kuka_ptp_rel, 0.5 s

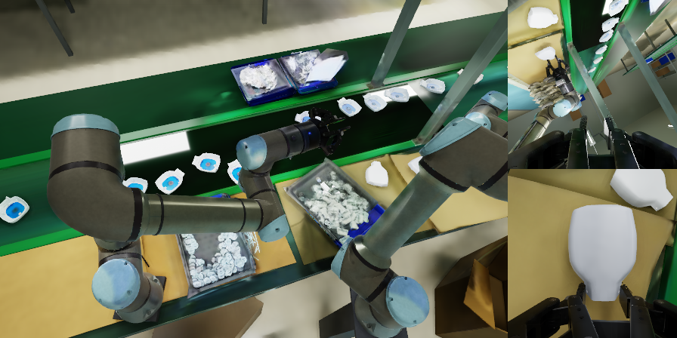R joints 49 -57 84 -107 -86 15, 572 -688 80, -8 18 -98, 83 56 3, 45. L joints 19 -78 110 -201 -77 25, 414 -207 437, 54 -82 -20, 79 41 45, 24. Camera -156 17 1065, 54 2 -84, 5 -100 1

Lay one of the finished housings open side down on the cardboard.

R: GRIP(5.2)
L: PTP_REL {A1 10.94, A2 20.06, A3 -24.78, A4 25.41, A5 -6.85, A6 11.97}
L: GRIP(23.5)
